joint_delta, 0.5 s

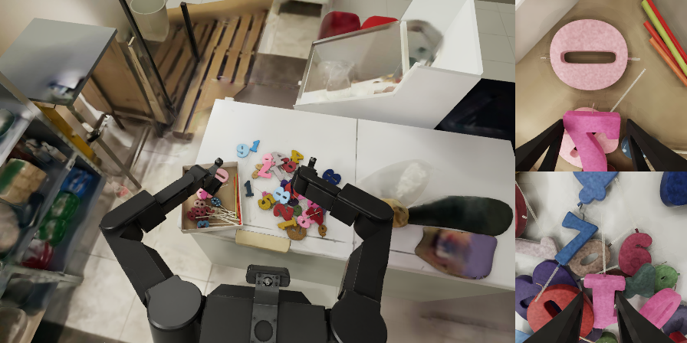R joints -68 20 87 -77 -98 -74 53, 525 -142 35, 14 -8 -99, -32 -95 3, 32. L joints 58 -45 -76 84 69 9 -67, 501 250 33, 20 -8 -98, -50 -86 -3, 64. Camera 6 22 1140, 46 3 -89, 8 -100 1

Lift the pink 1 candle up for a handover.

R466510519464496464535477 L537484517544519517458499
